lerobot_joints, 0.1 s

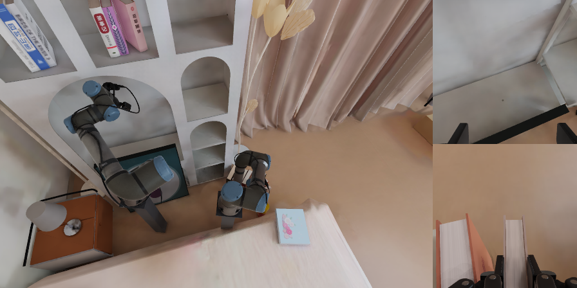R joints -100 -206 -82 41 60 51, 385 -649 239, 23 -57 -79, -93 -37 0, 25. L joints -46 -54 -111 -84 73 40, 373 375 1215, 46 1 -89, 2 -100 0, 88. Camera -476 -264 2142, 57 5 -82, 9 -100 0
{"right_j1.pos": -100.4, "right_j2.pos": -206.1, "right_j3.pos": -82.0, "right_j4.pos": 40.5, "right_j5.pos": 60.2, "right_j6.pos": 51.4, "right_grip.pos": 29, "left_j1.pos": -45.6, "left_j2.pos": -54.0, "left_j3.pos": -111.0, "left_j4.pos": -84.5, "left_j5.pos": 73.1, "left_j6.pos": 40.0, "left_grip.pos": 100}

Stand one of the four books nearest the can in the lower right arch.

{"right_j1.pos": -100.4, "right_j2.pos": -205.3, "right_j3.pos": -83.2, "right_j4.pos": 40.9, "right_j5.pos": 60.2, "right_j6.pos": 51.4, "right_grip.pos": 0, "left_j1.pos": -45.6, "left_j2.pos": -54.0, "left_j3.pos": -111.0, "left_j4.pos": -84.5, "left_j5.pos": 73.1, "left_j6.pos": 40.0, "left_grip.pos": 100}
